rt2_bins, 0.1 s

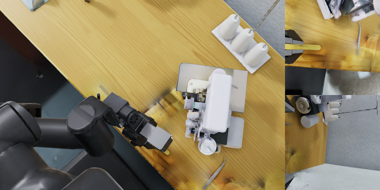R 252 -226 169, 95 15 -28, 16 -99 2, 107. L 244 59 46, 11 -49 -86, -98 -21 0, 11. Camera 165 18 1053, 15 16 -98, 74 -67 0

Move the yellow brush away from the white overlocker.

0 128 128 128 128 128 128 0 129 134 128 129 128 130 255
